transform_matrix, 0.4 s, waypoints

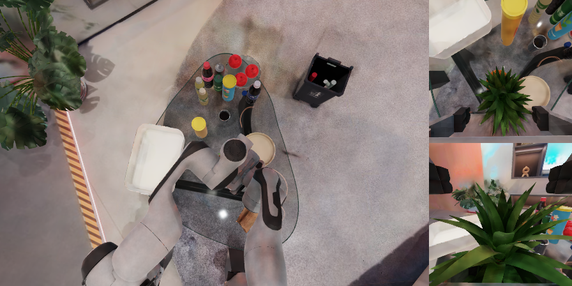R 592 -69 209, 47 80 -38, 86 -50 0, 44. L 594 -66 291, 0 0 -100, 86 -51 0, 78. Camera 499 -32 1234, 16 5 -99, 19 -98 -2
right matrix: 0.191 0.864 0.466 0.592 0.326 -0.503 0.800 -0.069 0.926 -0.001 -0.378 0.209; gripper: 0.044
left matrix: 0.507 0.862 -0.001 0.594 0.862 -0.507 -0.005 -0.066 -0.005 0.001 -1.000 0.291; gripper: 0.078

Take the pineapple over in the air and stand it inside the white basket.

right matrix: 0.194 0.864 0.465 0.592 0.326 -0.504 0.800 -0.069 0.925 -0.003 -0.379 0.209; gripper: 0.000
left matrix: 0.507 0.862 0.004 0.596 0.862 -0.507 -0.001 -0.066 0.001 0.004 -1.000 0.250
